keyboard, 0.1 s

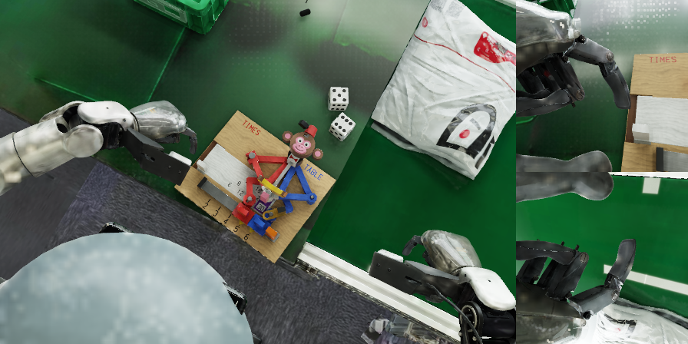R 276 1014 107, -28 95 -15, 8 17 98, 37, tips 93 96 104, 39 147 135, 15 103 70, -4 109 76, -20 104 68. L -153 1030 321, 23 90 -36, -73 -9 -67, 37, tips 96 -103 97, 41 -149 134, 15 -102 70, -3 -112 70, -17 -107 70. Camera 1157, 0 96 27, 100 0 0

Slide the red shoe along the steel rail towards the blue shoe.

R> z4 L> a10 r4 w7 e1 j1 z5
